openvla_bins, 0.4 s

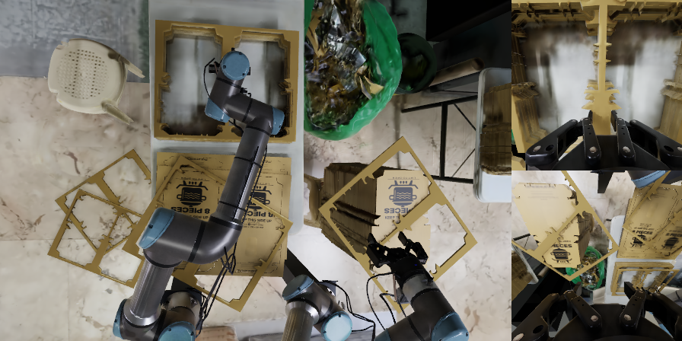R 364 181 988, -15 -54 83, -99 2 -16, 88. L -98 -351 1233, -15 -22 96, -99 -2 -16, 40. Camera 2089, 16 5 -99

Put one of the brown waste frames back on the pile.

128 128 128 128 128 128 255 126 128 142 128 128 128 0
